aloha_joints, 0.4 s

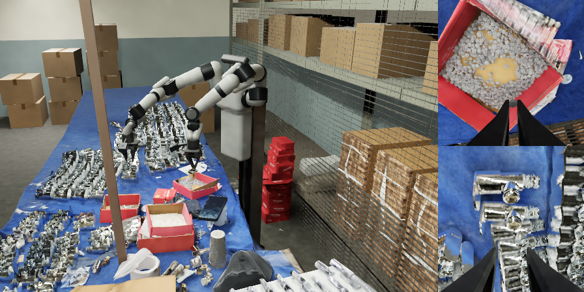R joints -69 20 -63 -60 21 69 -53, 585 -179 93, 1 2 -100, 72 -69 -1, 29. L joints -102 27 -111 -88 96 50 -11, 425 138 110, -1 1 -100, -76 -65 0, 7. Torso joints 708. Base. Camera 1419 1450 808, -62 -71 -34, -75 66 0
[-1.783, 0.474, -1.936, -1.532, 1.670, 0.880, -0.193, 0.08, -1.202, 0.354, -1.107, -1.044, 0.374, 1.198, -0.918, 0.32, 0.708, 0.000, 0.000, 0.000]

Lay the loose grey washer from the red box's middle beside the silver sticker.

[-1.785, 0.328, -1.885, -1.500, 1.471, 0.872, -0.363, 0.06, -1.202, 0.354, -1.107, -1.044, 0.374, 1.198, -0.918, 0.32, 0.708, 0.000, 0.000, 0.000]
